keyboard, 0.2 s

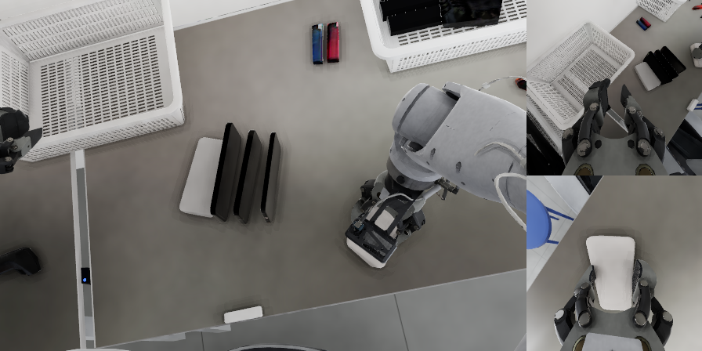R 29 873 181, -32 87 -38, -78 -1 63, 66. L -472 638 299, 51 57 64, 78 0 -62, 17. Camera 890, -18 94 31, 98 19 0

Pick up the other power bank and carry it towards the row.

R> s1 x41
